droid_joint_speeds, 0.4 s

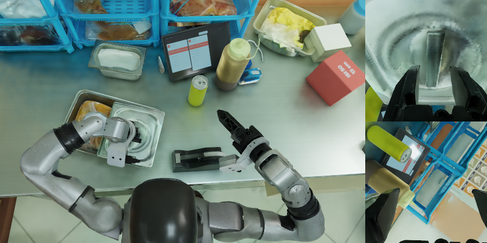R joints 9 -81 -67 -41 9 -13 60, 226 -148 260, 81 45 -37, 5 58 81, 80. L joints -111 74 -85 -18 1 -47 -74, 241 102 99, 26 -6 -96, 25 97 0, 31. Camera -5 5 862, 35 -7 -93, -1 -100 7

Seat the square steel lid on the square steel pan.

[0.00, 0.00, 0.00, 0.00, 0.00, 0.00, 0.00, 0.00, -0.12, 0.42, 0.14, 0.57, -0.50, -0.75, 0.07, 0.61]
